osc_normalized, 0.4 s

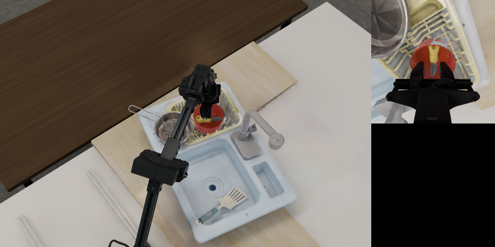R 399 249 104, 7 -8 -99, 67 75 -1, 29. Camera -8 -194 1026, 31 41 -86, 80 -60 0

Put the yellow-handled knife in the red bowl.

[0.005, 0.007, 0.200, 0.005, -0.007, -0.001, -0.07]
